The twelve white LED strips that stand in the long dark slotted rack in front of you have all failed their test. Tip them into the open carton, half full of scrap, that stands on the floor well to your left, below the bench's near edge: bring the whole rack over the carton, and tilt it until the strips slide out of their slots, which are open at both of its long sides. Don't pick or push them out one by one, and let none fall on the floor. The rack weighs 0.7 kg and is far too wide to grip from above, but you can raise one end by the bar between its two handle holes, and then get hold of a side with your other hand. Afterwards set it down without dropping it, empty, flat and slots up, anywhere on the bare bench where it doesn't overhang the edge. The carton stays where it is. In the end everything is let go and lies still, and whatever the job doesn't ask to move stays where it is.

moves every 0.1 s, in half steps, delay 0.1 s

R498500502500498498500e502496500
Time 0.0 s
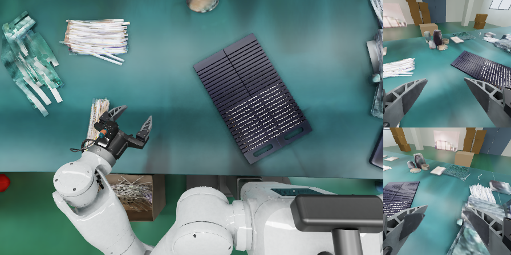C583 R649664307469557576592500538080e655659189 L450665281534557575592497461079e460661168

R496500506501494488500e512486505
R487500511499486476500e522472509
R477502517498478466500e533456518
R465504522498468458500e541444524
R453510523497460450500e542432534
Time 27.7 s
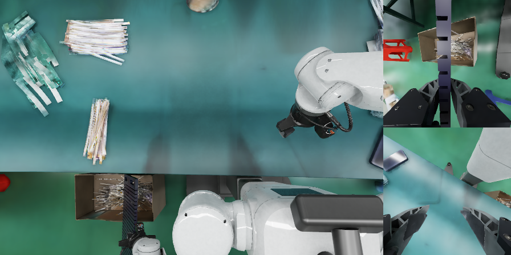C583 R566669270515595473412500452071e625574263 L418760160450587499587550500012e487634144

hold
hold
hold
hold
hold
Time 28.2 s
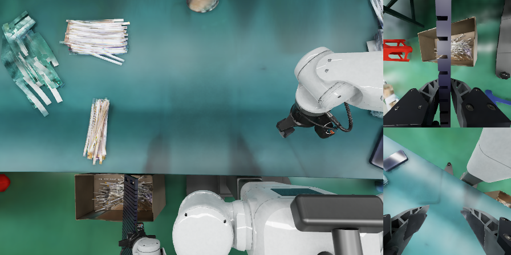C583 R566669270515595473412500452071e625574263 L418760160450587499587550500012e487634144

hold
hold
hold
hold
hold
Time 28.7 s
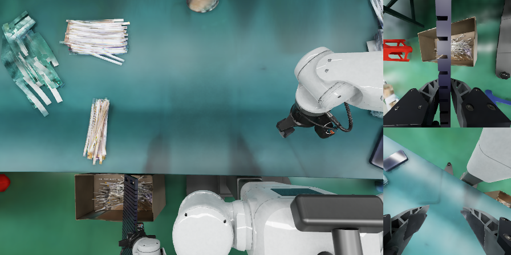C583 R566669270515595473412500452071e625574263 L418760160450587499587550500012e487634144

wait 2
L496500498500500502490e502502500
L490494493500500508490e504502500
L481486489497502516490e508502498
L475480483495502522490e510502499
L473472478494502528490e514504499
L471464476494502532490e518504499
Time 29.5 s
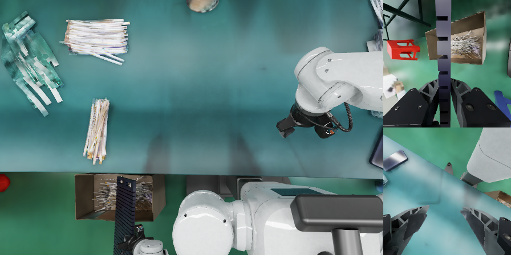C583 R566669270515595473412500452071e625574263 L414757157439580498580561498012e489635144

L471456476494504536490e520504499
L473446480494506540490e520506499
L479438483494506542490e522506499
L487432485494506542490e524506499
L495428490494506544490e524506499
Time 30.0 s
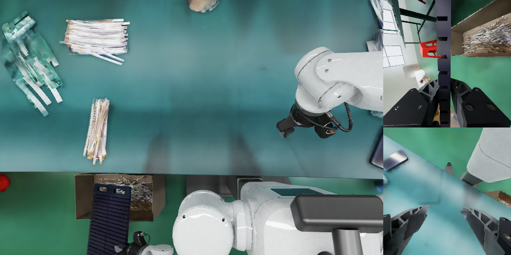C583 R566669270515595473412500452071e625574263 L407742151415553497553584491012e494636144

L502424496494508544490e524506501
L512422503494510542490e524506501
L518422505496510542490e524504501
L524424507496510540490e522506501
L529430512498510534490e522504501
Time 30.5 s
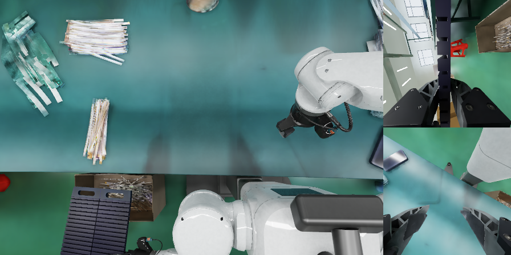C583 R566669270515595473412500452071e625574263 L409721151401516503515597483012e501637144

L533436514498508530490e520502501
L531444512498508528490e516504501
L528454510499508524490e512504503
L522468507499506516490e508504500
L514482507499502510490e504502500
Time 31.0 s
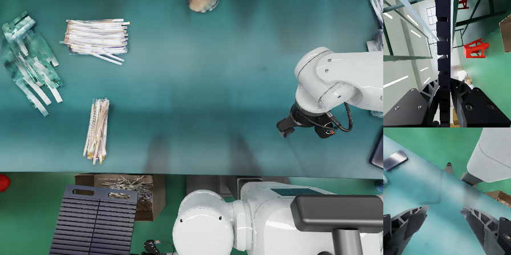C583 R566669270515595473412500452071e625574263 L417707154401492510490598481012e505637144

L506490504e502502500
L500496502
L500496502
L498496502
L498496502
L498496502
L498496502
L498496502
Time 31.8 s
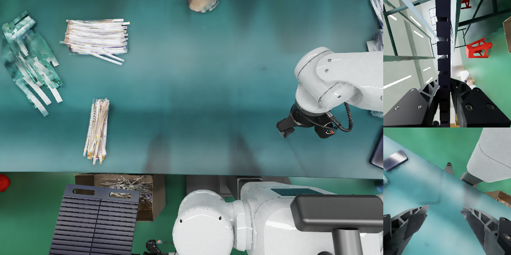C583 R566669270515595473412500452071e625574263 L418706154401489510487597481012e505638144

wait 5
L495502516506504498490e498500500
L479506561516518495490e492504500
L461508624529534490490e484512501
L456500686537550486490e478516503
L469484737537566484490e474522505
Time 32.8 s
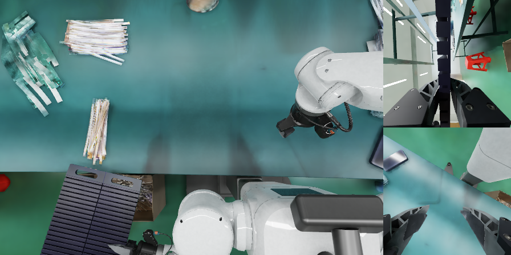C583 R566669270515595473412500452071e625574263 L413707173404492527491600498012e503639145

L497462770533580484490e472524506
L534442780525590487490e469526508
L575430765512594495490e467526508
L607430728502590504490e469526510
L620440681493580510490e471522510
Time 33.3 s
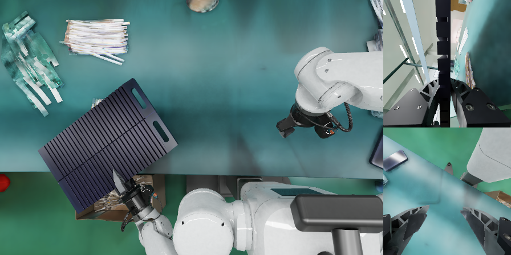C583 R566669270515595473412500452071e625574263 L422697241451493587511598514012e496645146

L615456631487568513490e475518509
L591470585489550513490e484514507
L554482545493528510490e490510505
L519490519498510504490e496506502
L504494506
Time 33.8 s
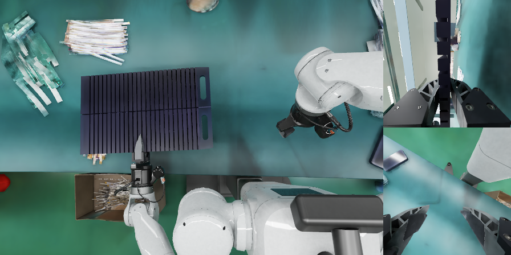C583 R566669270515595473412500452071e625574263 L445690266496500600504600500012e491648148

L504496504
L504496504
L504498504
L504498504
L504498502
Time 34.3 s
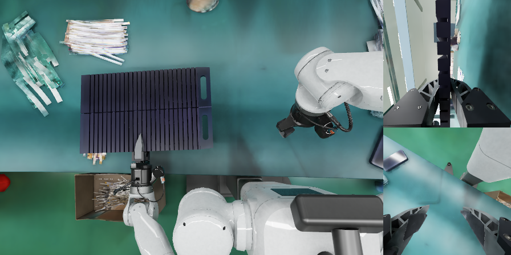C583 R566669270515595473412500452071e625574263 L445689266496500600504600500012e491648148

hold
hold
hold
hold
hold
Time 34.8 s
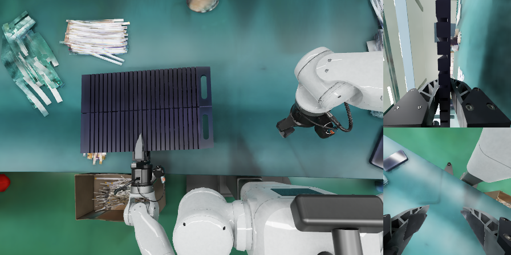C583 R566669270515595473412500452071e625574263 L445689266496500600504600500012e491649148

hold
hold
L513510523498508498490e484512507
L552532579494526494490e444540529
L599552636486546495490e401568559
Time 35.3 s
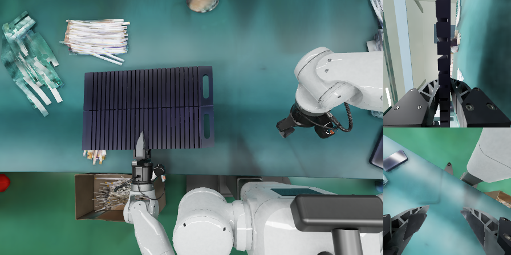C583 R566669270515595473412500452071e625574263 L448691270501502600506600498012e487651151

L631556660482558503490e379574587
L630546645481558515490e378562605
L604534612483550521490e396540600
L560518565489532517490e434520570
L521504527496512508490e474506531
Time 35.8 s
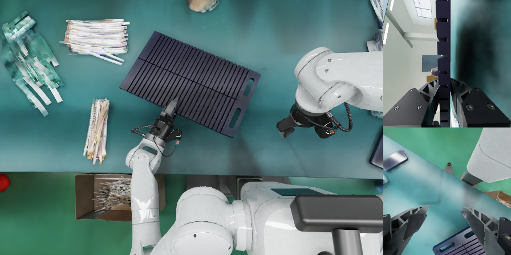C583 R566669270515595473412500452071e625574263 L476704303543521588492598481012e462664170

L500502506
L496502502
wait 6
L500502500494500504490
L500502500485500509490
L500496498485500509490
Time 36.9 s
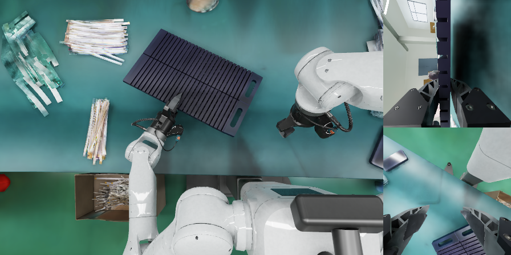C583 R566669270515595473412500452071e625574263 L477705305544527585488596475012e458664173

L500494498488500507490
L500498498492500506490
L502498500494502504490
L500498500
hold
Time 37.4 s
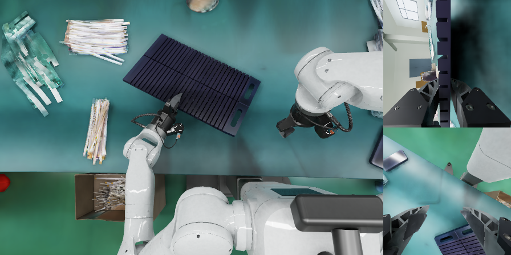C583 R566669270515595473412500452071e625574263 L477705305543537582483593467012e455662174

hold
hold
L500502496500500502540
L498506494498500502540
L493518486494500504540
L489526481492500506537
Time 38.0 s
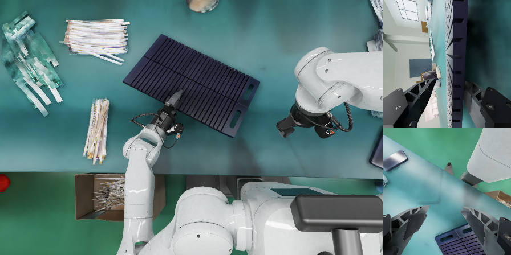C583 R566669270515595473412500452071e625574263 L477704304543538582483593467049e455661173

L489530479490500505523
L489532477490500505509
L487530477490500505500
L487532477488500507500
L487532477488500507500
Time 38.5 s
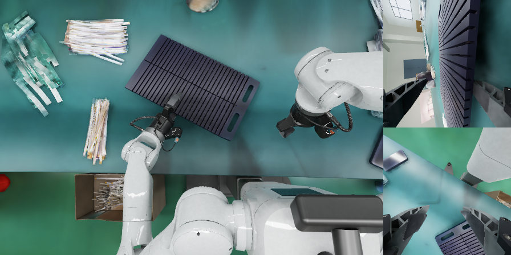C583 R566669270515595473412500452071e625574263 L475709300542545579479590461079e455659172

L487530479490498505500
L487528477490498505500
L485528475490500505500
L485520473492500504500
L484516471494500504500
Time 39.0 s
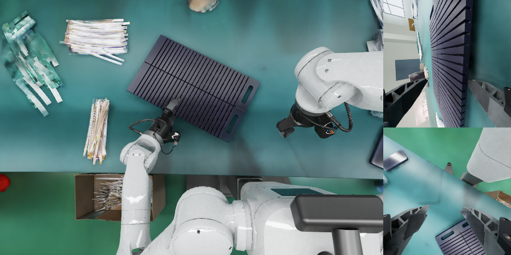C583 R566669270515595473412500452071e625574263 L472714296540551576476586454079e454657170

L484512471
L486508471
L487500475496500502500
L487494477
L489492479
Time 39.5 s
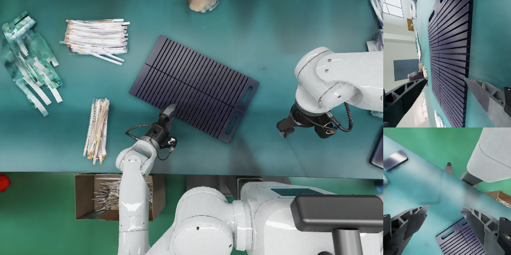C583 R566669270515595473412500452071e625574263 L470713291540552575476585454079e456654167

L491490479
L491486481
L491486481
L491486481
L491488481
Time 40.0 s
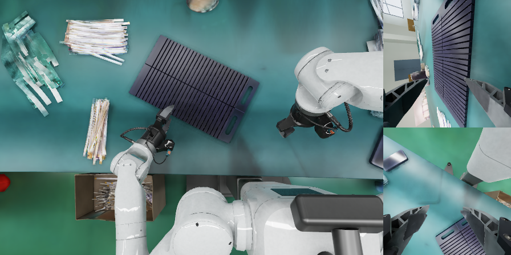C583 R566669270515595473412500452071e625574263 L468707288540552575476585453079e457650163

L489488481
L489486481
L491498487
L494508492
L496512492
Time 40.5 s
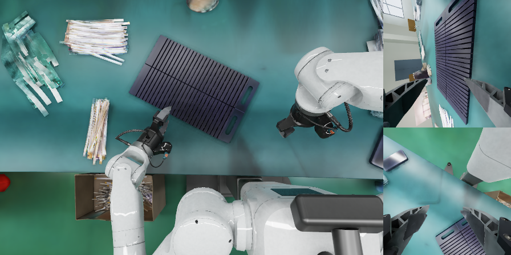C583 R566669270515595473412500452071e625574263 L467702286540552575476585453079e458647161

L496512492
L496512492
L496512492
L496510494
L498508496
L500504498
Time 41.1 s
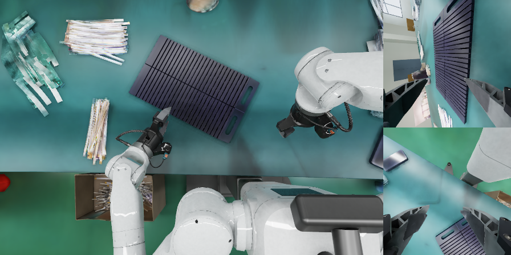C583 R566669270515595473412500452071e625574263 L467703285539554575475584452079e458647161

hold
hold
hold
hold
hold
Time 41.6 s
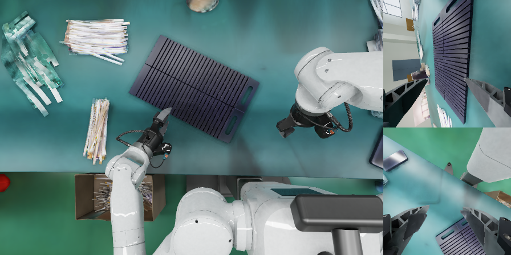C583 R566669270515595473412500452071e625574263 L467703285539554574475584452079e458647161

hold
hold
hold
hold
hold
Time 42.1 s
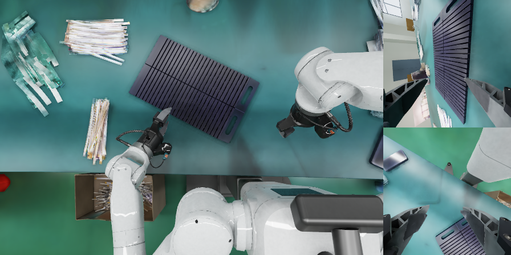C583 R566669270515595473412500452071e625574263 L467703285539554574475584452079e458647161

hold
hold
hold
hold
hold
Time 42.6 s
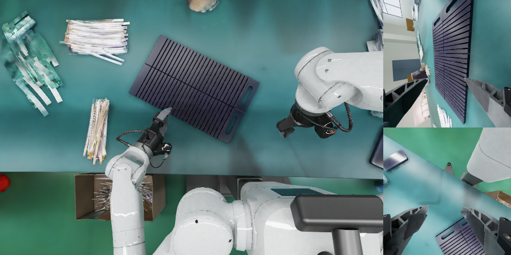C583 R566669270515595473412500452071e625574263 L467703285539554574475584452079e458647161

done
